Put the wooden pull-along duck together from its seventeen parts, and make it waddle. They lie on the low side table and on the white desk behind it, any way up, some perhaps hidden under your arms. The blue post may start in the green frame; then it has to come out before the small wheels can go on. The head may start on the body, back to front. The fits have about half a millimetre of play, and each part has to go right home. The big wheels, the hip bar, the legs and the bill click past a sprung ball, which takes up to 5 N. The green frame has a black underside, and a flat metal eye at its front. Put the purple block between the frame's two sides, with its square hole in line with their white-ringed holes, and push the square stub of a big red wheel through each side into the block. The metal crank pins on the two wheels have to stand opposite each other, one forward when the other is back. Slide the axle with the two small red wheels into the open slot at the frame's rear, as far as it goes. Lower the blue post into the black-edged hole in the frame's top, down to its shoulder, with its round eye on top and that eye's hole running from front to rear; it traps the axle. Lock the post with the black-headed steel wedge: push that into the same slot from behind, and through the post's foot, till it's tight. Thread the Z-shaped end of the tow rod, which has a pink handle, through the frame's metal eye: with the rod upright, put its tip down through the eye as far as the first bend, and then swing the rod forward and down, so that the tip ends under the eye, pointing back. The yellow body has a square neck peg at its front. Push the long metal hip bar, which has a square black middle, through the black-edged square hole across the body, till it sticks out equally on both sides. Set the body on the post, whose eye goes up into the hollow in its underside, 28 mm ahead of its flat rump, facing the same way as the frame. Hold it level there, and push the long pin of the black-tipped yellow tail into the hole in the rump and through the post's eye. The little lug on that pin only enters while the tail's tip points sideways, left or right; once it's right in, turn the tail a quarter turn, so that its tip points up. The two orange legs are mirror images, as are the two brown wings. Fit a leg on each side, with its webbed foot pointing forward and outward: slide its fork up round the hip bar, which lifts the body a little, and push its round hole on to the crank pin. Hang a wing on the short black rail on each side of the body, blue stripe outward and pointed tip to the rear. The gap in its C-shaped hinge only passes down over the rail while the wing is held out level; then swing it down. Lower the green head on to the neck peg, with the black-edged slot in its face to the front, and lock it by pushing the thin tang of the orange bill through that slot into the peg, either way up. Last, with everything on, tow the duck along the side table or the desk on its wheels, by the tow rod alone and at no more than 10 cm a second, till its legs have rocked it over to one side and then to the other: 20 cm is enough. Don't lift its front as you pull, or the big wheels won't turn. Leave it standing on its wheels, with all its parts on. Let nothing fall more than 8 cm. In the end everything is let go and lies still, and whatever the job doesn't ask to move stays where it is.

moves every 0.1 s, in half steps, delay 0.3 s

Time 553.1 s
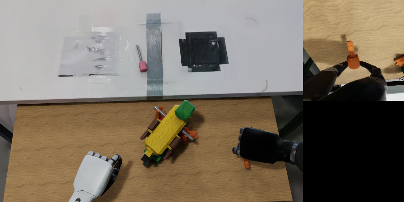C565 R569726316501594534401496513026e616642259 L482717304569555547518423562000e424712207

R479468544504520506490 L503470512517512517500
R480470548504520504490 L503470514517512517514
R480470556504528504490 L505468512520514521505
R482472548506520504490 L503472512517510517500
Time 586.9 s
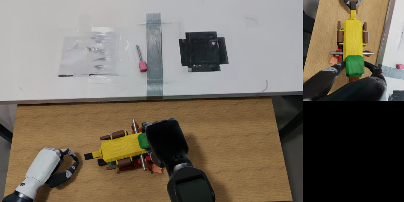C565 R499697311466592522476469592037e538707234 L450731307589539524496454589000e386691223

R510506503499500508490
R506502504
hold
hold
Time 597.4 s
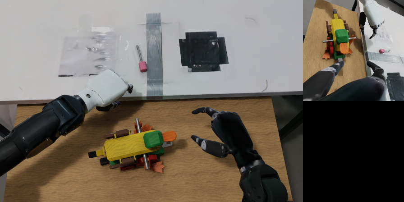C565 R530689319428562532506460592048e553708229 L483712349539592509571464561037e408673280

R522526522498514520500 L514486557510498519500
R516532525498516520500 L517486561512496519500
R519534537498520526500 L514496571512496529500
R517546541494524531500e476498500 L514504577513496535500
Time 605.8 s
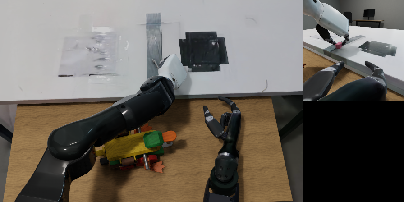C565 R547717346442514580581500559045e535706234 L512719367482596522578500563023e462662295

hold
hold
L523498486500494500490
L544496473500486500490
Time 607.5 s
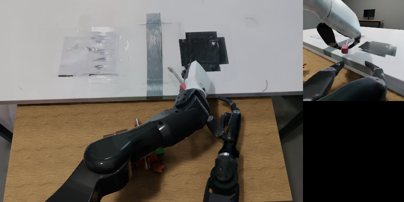C565 R547717346442514580581500559045e535706234 L527717360479595522566497575023e480663287

L501520492
L501516492
L501512492
L504508494
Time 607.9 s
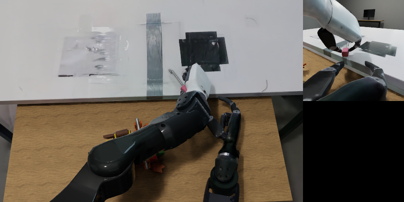C565 R547717346442514580581500559045e535706234 L528719359480595522566497575023e482664286

L502508494
L502508494
L502508494
L500508496
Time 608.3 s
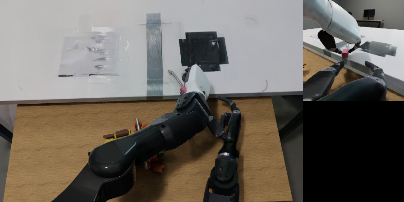C565 R547717346442514580581500559045e535706234 L527720359479595522566497575023e482664286

L502506496
L502506494
L502506494
L500506496
L500506496
L500506496
L502506496
L500504496
L502504496
L500504498
L500506498
L504504496
L502504496498500500521
L502504496498502500521
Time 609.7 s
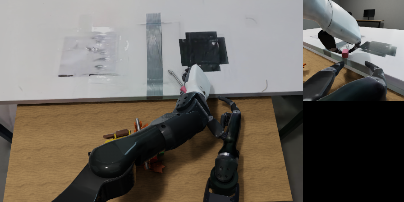C565 R547717346442514580581500559044e535706234 L527720359479595522566497575023e482664286

L502504496498502500517
L498490506504498500505
L499488508
L498490506
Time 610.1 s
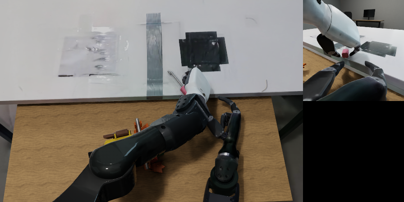C565 R547717346442514580581500559044e535706234 L528722358480596520567499574032e483665285

L498492506
L498494506
L500496504
L502474500
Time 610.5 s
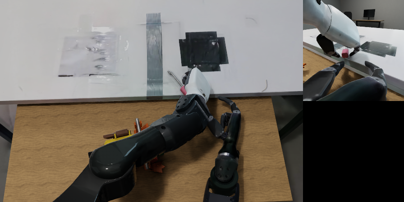C565 R547717346442514580581500559044e535706234 L528722358479596520567499574033e482665285

L504452498
L506440500
L504440504
L475448514498504494500
L450452522493506490500
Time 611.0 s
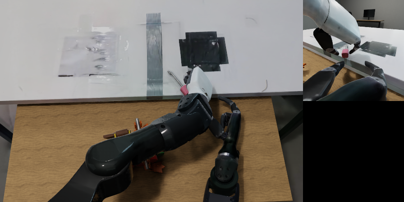C565 R547717346442514580581500559044e535706234 L529718356480596519566500575033e480664287

L442468527493502492500e430506523
L430476527496502494500e425516516
L431486513493506488500
L429490512493508488500
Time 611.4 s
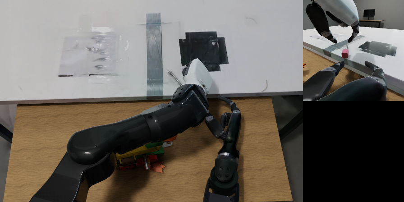C565 R547717346442514580581500559044e535706234 L525708358484597518569498573033e471661292

L413490515495504490500
L410492509499504490500
L416496502501504490500
L413504497499504490500
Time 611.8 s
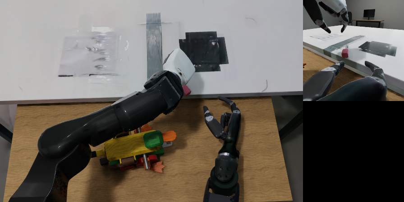C565 R547717346442514580581500559044e535706234 L514703361491598516572495570033e456662295

L413508491499504488500
L415508489501502490500e409532471
L413508485499500490500e411530467
L414508481499500490500
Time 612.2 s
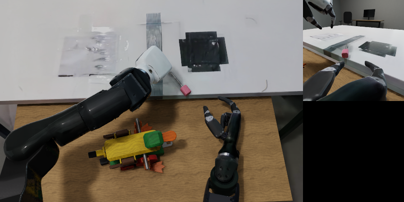C565 R547717346442514580581500559044e535706234 L500701361500599516574489567033e438665295

L416504482499502490500
L414498483499502492500
L417492484501500492500
L423488484501500492500
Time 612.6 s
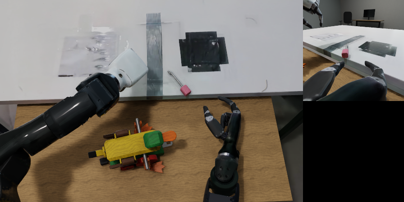C565 R547717346442514580581500559044e535706234 L486701358508598517574483566033e422669290

L447496488
L457496489502500498500
L465492489
L467490487502502496500
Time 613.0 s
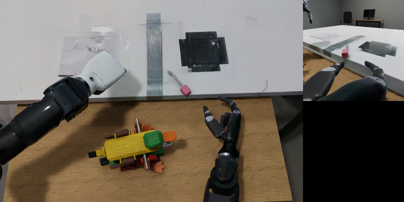C565 R547717346442514580581500559044e535706234 L473699355513598518573478565033e409669284

L469492492
L475496492
L481498493500502498500
L483496493
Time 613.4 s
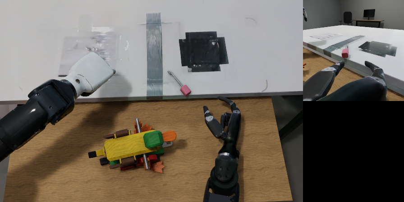C565 R547717346442514580581500559044e535706234 L467697353516597519573476564033e403668281

L481496493
L481496493502502498500
L486498495
L490502495
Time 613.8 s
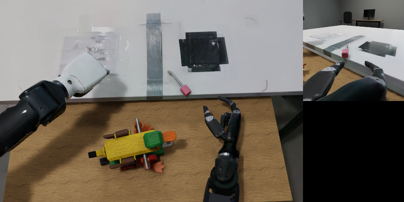C565 R547717346442514580581500559044e535706234 L464696352517597519573475564033e400667279

L496504496
hold
hold
hold
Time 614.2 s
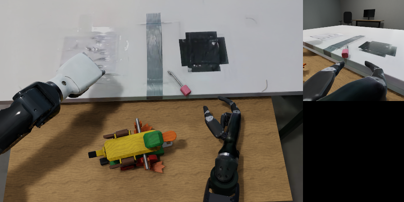C565 R547717346442514580581500559044e535706234 L462695352518596520573474564033e398667277

R475506510500496500500
R451510520500494498500
R436510525500492500500
R434504527500492500500e502494522
R455502519500494500500e513498515
R467502521502494498500
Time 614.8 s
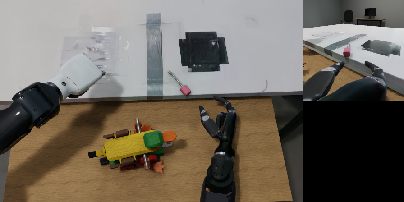C565 R543719347441515579580500560044e534706235 L462695351518596520573473563033e398667277

R482506523
R482504523
R482498523
R485498519e516496521
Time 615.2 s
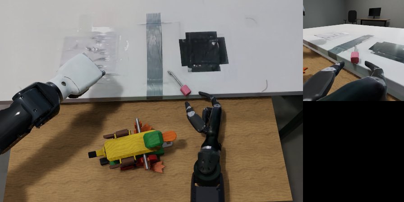C565 R534720351438515577578500563044e535705238 L462695351518596520573473563033e398667277

R487498517e519496519
R487500515
R495502512
R493498513
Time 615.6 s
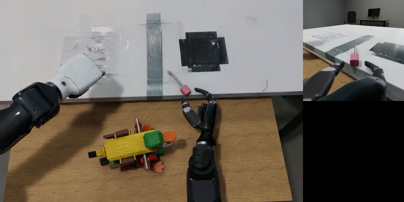C565 R531721355438514577578501563044e535704242 L462695351518596520573473563033e398667277

R491498513
R491496513e515496513
R495496508e517498509
R498496504
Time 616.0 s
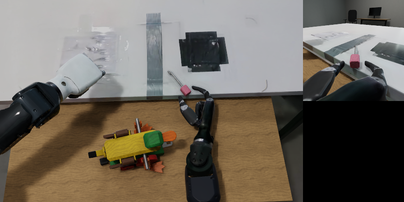C565 R529722357438515577578500563044e537703244 L462695351518596520573473563033e398667277

R504498502500500498460
R502498500500500500460
R502500500498502500484
R502502500498502500484
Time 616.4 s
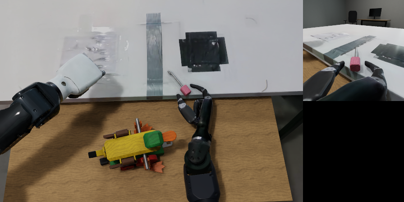C565 R528721358437514577577500563032e538703246 L462695351518596520573473563033e398667277

R500500500500500500484
R500500500
hold
hold
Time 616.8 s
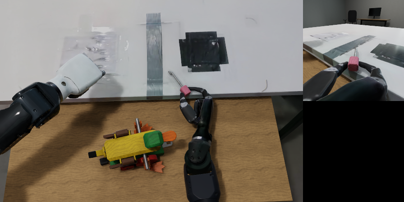C565 R528721358438515577578500563021e538703246 L462695351518596520573473563033e398667277

hold
R503478492
R505456484
R508448477498492494490
R510460471495484486490
R514470471494478478490
R514476471494476474490
